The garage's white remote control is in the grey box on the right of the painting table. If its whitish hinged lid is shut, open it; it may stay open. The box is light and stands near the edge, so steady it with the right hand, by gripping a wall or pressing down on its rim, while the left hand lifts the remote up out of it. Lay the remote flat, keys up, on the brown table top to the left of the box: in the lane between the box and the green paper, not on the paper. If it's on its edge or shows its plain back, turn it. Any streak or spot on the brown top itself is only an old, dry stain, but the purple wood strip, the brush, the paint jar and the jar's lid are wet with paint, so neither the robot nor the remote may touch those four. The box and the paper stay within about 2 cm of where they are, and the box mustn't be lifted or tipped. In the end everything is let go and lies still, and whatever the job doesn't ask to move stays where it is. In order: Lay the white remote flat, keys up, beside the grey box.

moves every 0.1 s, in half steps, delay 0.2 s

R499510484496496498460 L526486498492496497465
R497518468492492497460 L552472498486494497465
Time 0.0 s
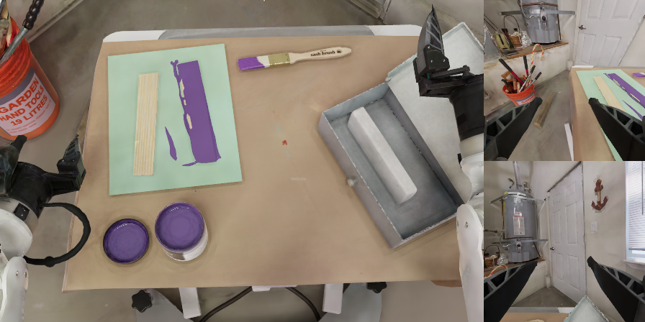C568 R570614344494484599600502507084e581646202 L425665320502548588600496500085e428637185

R499522460490492497460 L574454504486496495477
R500512476496496498460 L546470504492498495494
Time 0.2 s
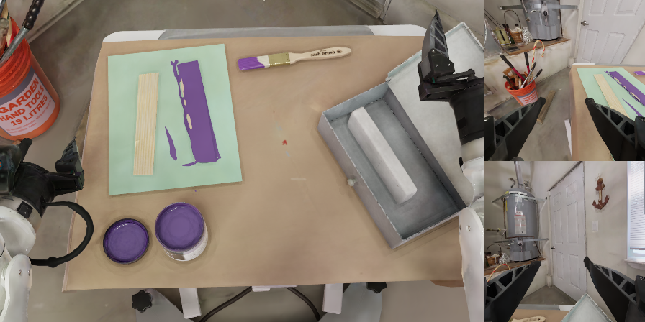C568 R569615343492485599600502508072e582646201 L426666319500552586600496502073e429637186

R500514476496494498460 L546468504494498496500
R499520468492492497475 L552472498486492495500e529516539
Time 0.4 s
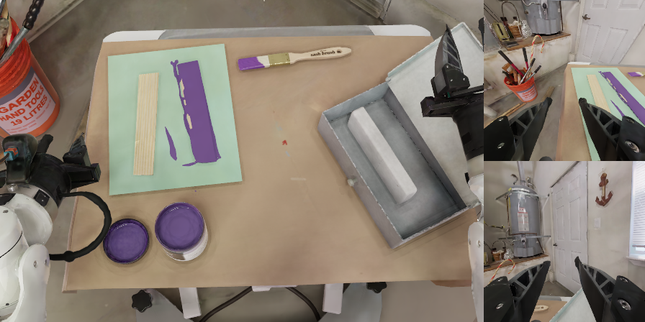C568 R569618339489489599599501511033e584645196 L434661319499557582600495505051e433640189

R501524460490492495494 L572454504487494493500e504504550
R500512476496494498500 L546470504494498498500
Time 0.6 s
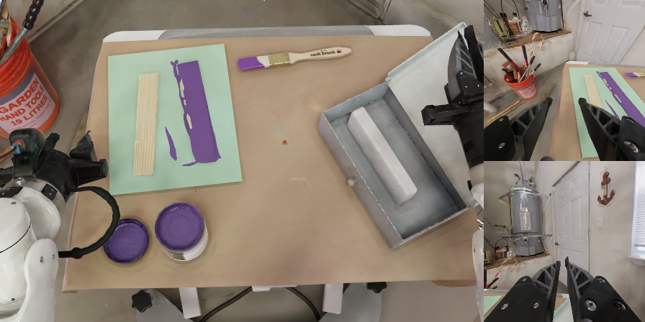C568 R569619336486491599599501514003e585644194 L437659319498561580600494508051e435642192

R500512476494494498500 L544474504494500500500
R499518466492492497500 L556476499486494497500
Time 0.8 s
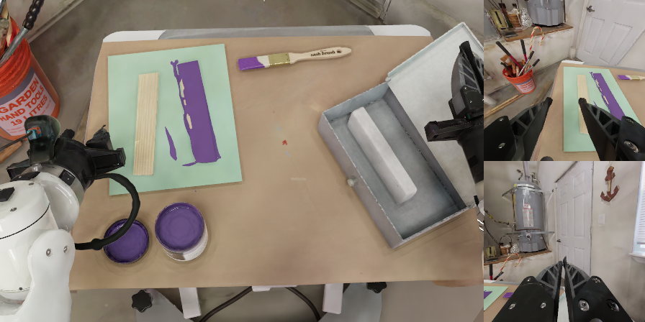C568 R569621333484494599599500516000e587643191 L443657319498564577599491510051e436642196

R499522460492492495500 L570460502486496497500e490488571
R499524460492492495500 L574466500486498497500e510494571
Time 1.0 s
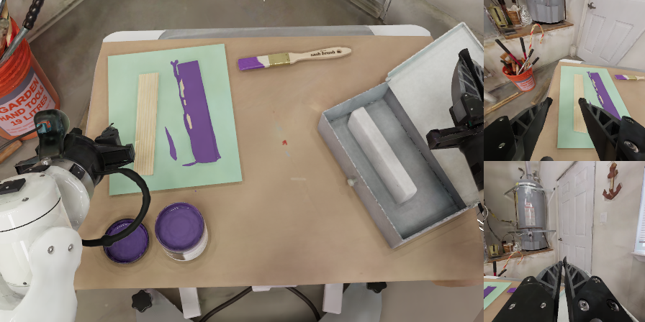C568 R568623330481496598598500519000e588642188 L448654319497567574599491513051e435642201

R498522458490490497500 L572470502486496497500
R499522460490490497500 L576474502488496495500
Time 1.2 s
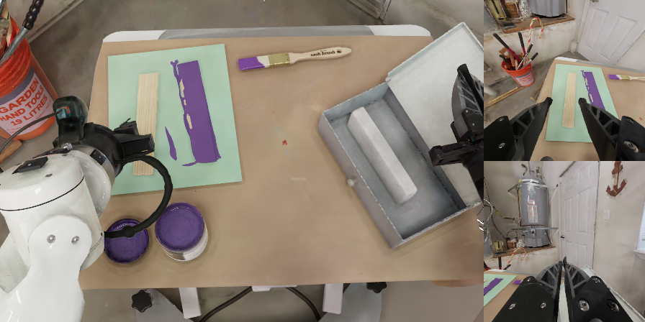C568 R568625327479499598598499521000e589641184 L453652318496571571598490515051e435641206

R499520460492492495500 L576478502488496495500e404416590
R499522460492492495500 L574486500488496495500e336346615
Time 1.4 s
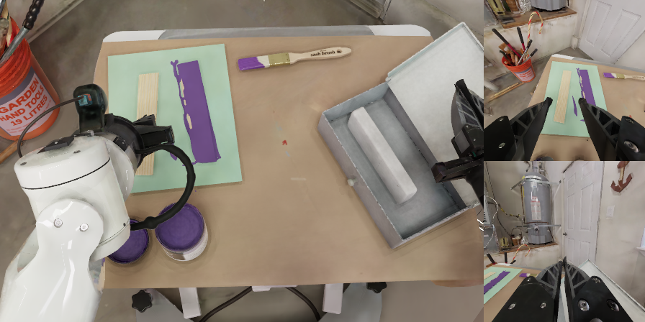C568 R568628322475503597597499525000e591638179 L461648318495575566598490518051e438641215

R497522460490492497500 L554492497486494505500e368328617
R499522460490492497500 L559500495486496505500e447360606
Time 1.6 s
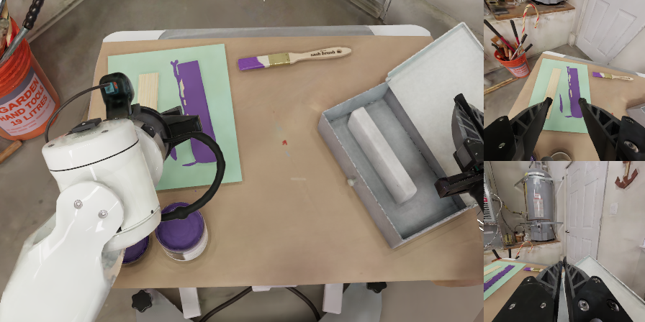C568 R567630318472506596596498528000e593636176 L471646318499577563597485520051e432634223

R499522460492490495500 L562498499490498505500
R499522460492490495500 L566500499490498503500
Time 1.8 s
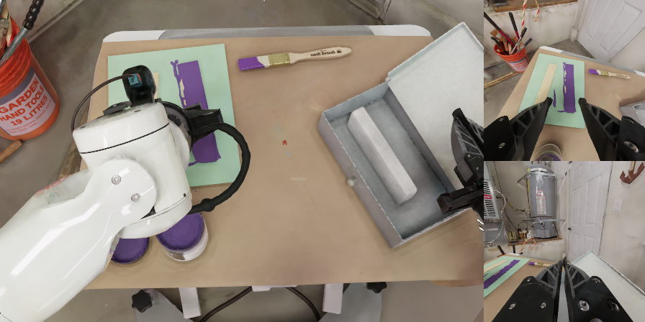C568 R567632314469510595595498531000e594634172 L477645318498581559596486523051e420618235

R499522460490492495500 L572500498490498499500e532426573
R499522460490492497500 L570500500490496499500
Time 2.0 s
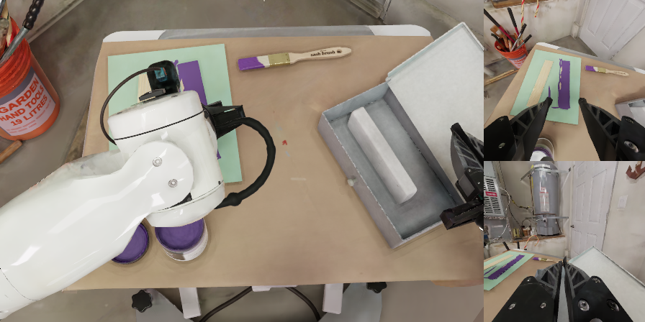C568 R567634310466513593594498535000e595631169 L484645317496583555596488525051e421608243

R499522460492490497500 L570502500490496499500
R500514476496494498500 L542500501e531456537
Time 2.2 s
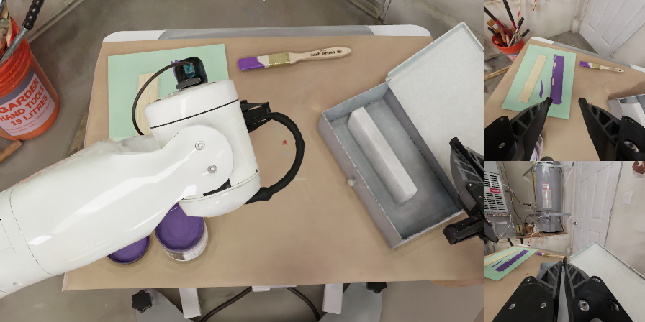C568 R567637306463516592593498538000e596628166 L491645317497585552596488527051e424602250

R500516478494496498500 L540500501494498501500e533462533
R499518470494494498500 L556502501492496499500
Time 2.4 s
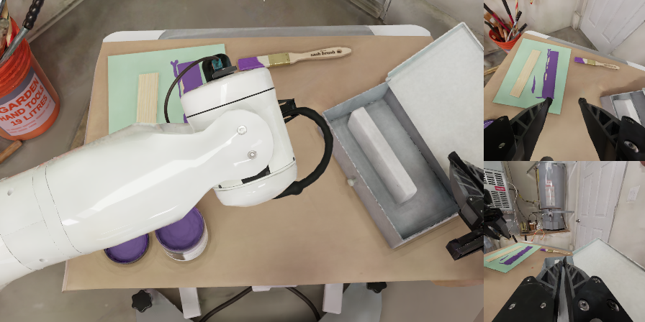C568 R567639302461519590591498540000e597626163 L498645317497587549595488528051e429598255

R499524462492492495500 L574502498490496497500
R500516476494494498500 L542502499494498500500e536468525
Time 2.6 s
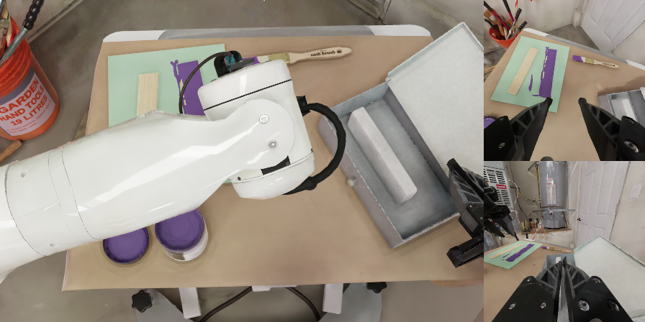C568 R566640300459521589591498542000e597624161 L503645317496588547595488530051e432595258

R500514478496494498500 L540500501494498500500e538466523
R500520470494494498500 L556502501492496499500
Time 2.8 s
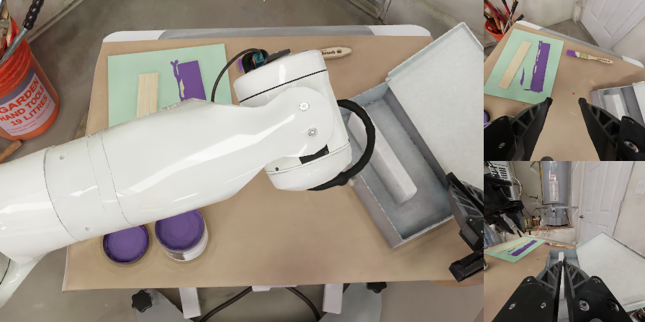C568 R566642297458523588590498544000e598622159 L508646316497590544594488531051e437594261

R503528462492494497500 L574504500490496497500
R502516478494496498500 L542504499494496500500
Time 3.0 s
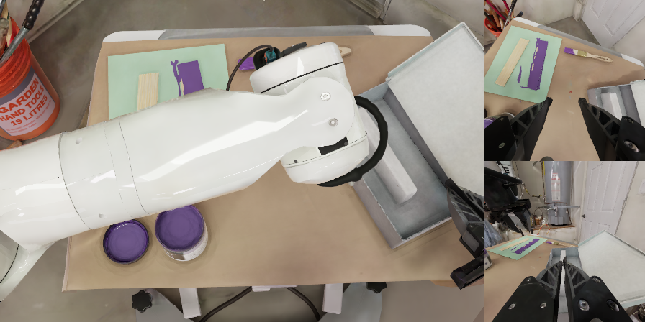C568 R566644294455525586589499546000e598620158 L514646316497591541594489532051e442590264

R502518478494496498500 L542504501494496500500e541468513
R500522470494494498500 L558506499492496497500e557464517
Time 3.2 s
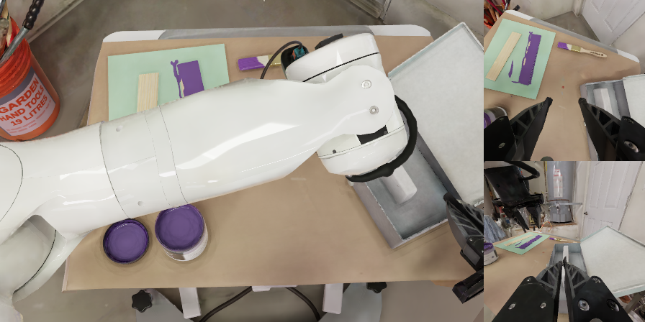C568 R566646291454527584588499548000e598618156 L520646316497592538594489534051e449589266

R503528464494494498500 L570504502494496500500
R505532466494494498500 L568510500490494499500
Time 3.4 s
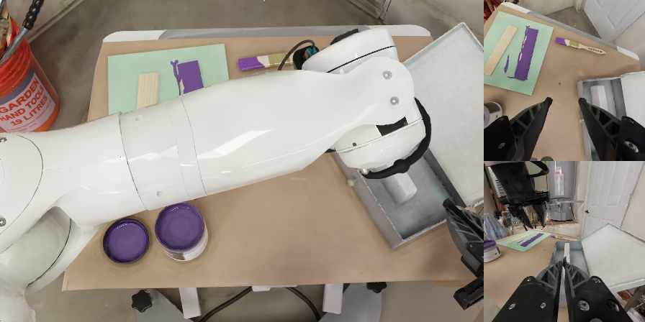C568 R566648288453529583587499550000e599616155 L525647316497593535593489535051e453587267

R507536468494496498500 L572512498488494497500
R508534473 L564512499490496497500e568484500
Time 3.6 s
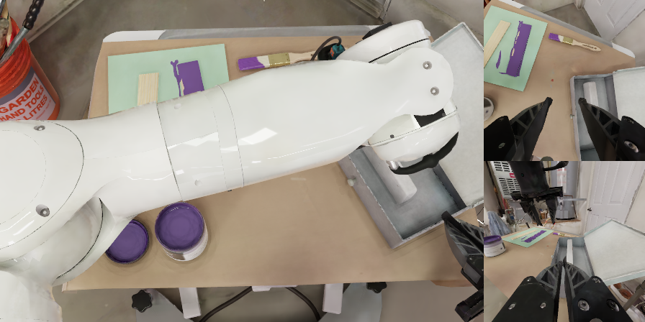C568 R566650285451531581586500552000e599614153 L533647316497594533592490537051e461586268

R505524482 L542508499494498498500e544478500
R503522486498498500500 L528504506498496500500
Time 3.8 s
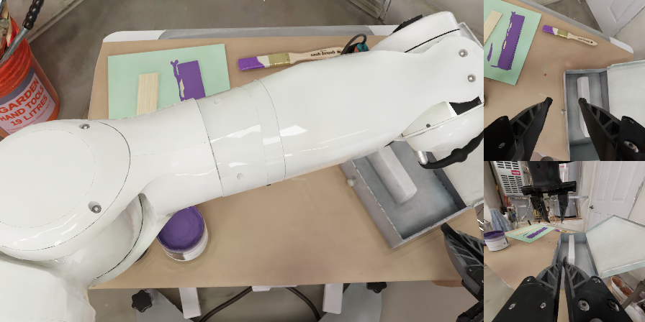C568 R567654282450532580585499553000e599613152 L540649315498596529592490539051e468585268

R501520486 L532508503
R503520486 L536508497496498500500
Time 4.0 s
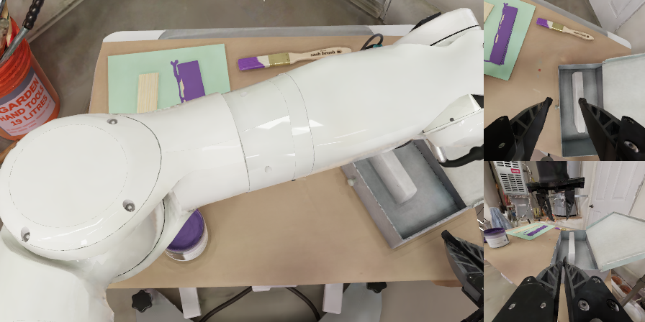C568 R567656281450533580585500553000e598612151 L544649315498596527591490540051e473584268

R501516488 L528508498494498500500
R501514490498498500500 L520506500
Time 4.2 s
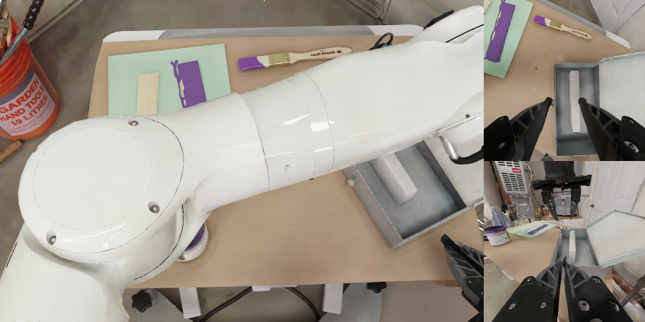C568 R567657280450533580585499553000e598612151 L546650315498596527591490541051e475583268

R501512492 L516504497
R501510492 L516504497498500498500
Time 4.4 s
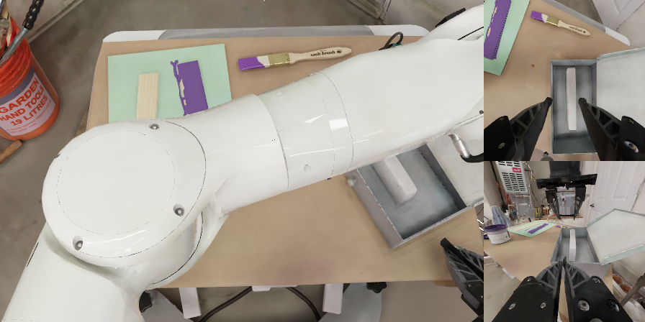C568 R568659279450533580584500554000e598611151 L550650315498597525591491541051e480584267

R501510492 L516506497496500498500
R501510492 L516504497
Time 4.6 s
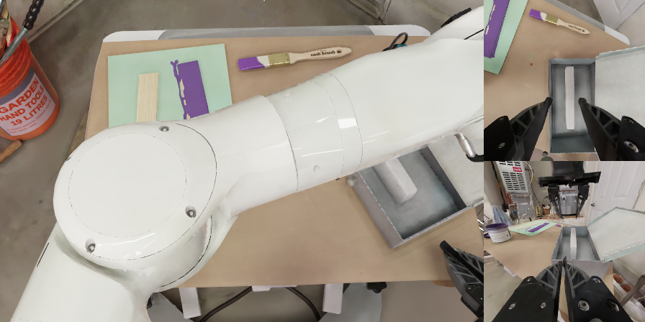C568 R568660278449533579584500554000e598611150 L551651315498597525590491542051e481584267

R500510494 L518504498
R499508494 L512502499
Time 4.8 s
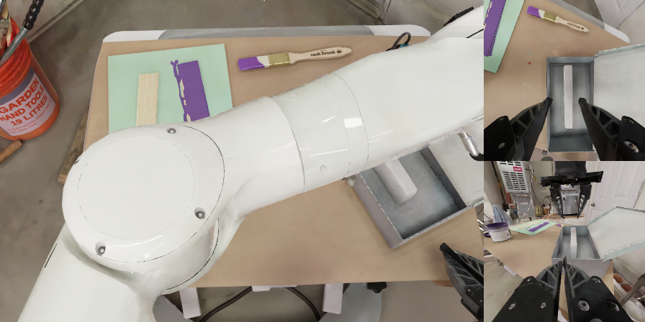C568 R568660277449533579584500554000e598611150 L553651315499597523590491542051e483584267

R498504496 L504502498
hold
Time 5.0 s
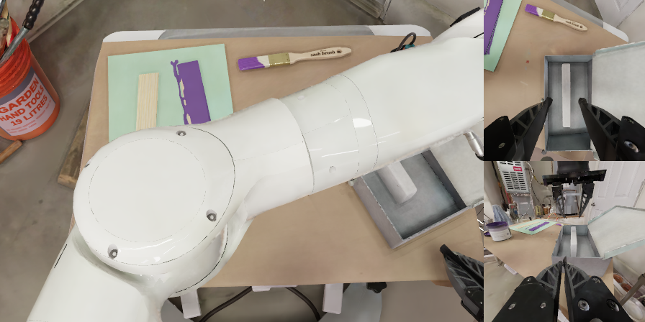C568 R568661277449533579584500554000e598611150 L554651315499597523590491542051e484584266

hold
hold
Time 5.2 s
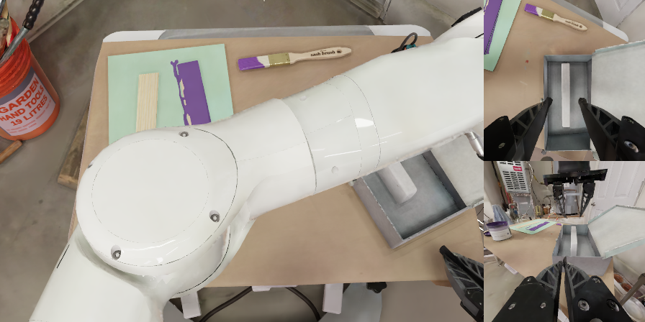C568 R568661277449533579584500554000e598611150 L554651315499597523590491542051e485584266

hold
R488504523498500500500 L502512502498498500500
R479508540 L502520504
R476502546 L502522502
R483504533 L502514502
